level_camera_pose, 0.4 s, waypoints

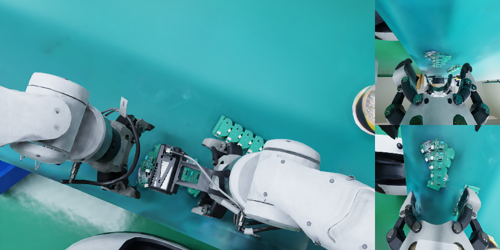R 29 880 74, -38 92 11, 27 0 96, 108. L -82 876 104, 37 92 -10, 28 -1 96, 106. Camera 921, 0 98 18, 100 0 0
R507720268462592511527500596108 L480719276537592490528499596106

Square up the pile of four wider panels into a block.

R508720268461592511527500596108 L480720276537592490527500596108
